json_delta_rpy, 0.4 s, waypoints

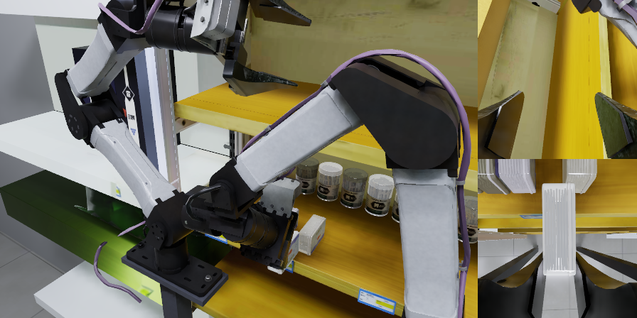R 99 54 41, 76 -5 -64, -2 -100 6, 29. L 74 33 426, 29 -95 -8, -44 -6 -90, 84. Camera -388 -174 499, 76 49 -43, 54 -84 0

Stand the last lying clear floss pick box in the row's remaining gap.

{"right": {"position": {"x": 1.6, "y": 10.1, "z": 3.3}, "rotation": {"roll": 2.6, "pitch": 0.3, "yaw": 1.0}, "grip": 0.21}, "left": {"position": {"x": 0.4, "y": 0.8, "z": 0.2}, "rotation": {"roll": 0.1, "pitch": 0.0, "yaw": 0.1}, "grip": 0.97}}
